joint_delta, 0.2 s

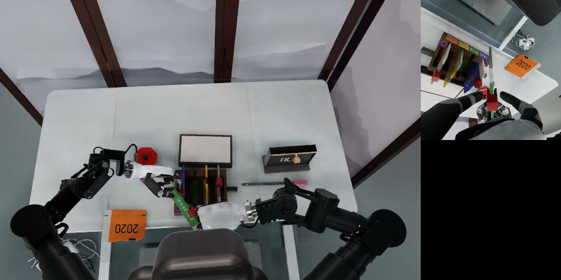R joints 71 -46 27 120 -128 -2 36, 220 -13 281, 22 32 -92, -60 79 13, 23, tips -30 132 183, -35 171 192, -34 130 137, -57 132 135, -75 133 133. L joints -64 36 -16 -71 50 -50 -16, 319 75 211, -79 -59 -16, 61 -78 -13, 5, tips 45 135 178, 51 159 186, 48 129 136, 70 131 131, 89 132 128. Camera 1 -12 1275, 43 -2 -90, -1 -100 2

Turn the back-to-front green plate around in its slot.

R493490502513491491510505t500501500i500500500 L500500500500500500500495t500500500i500500500l500500500
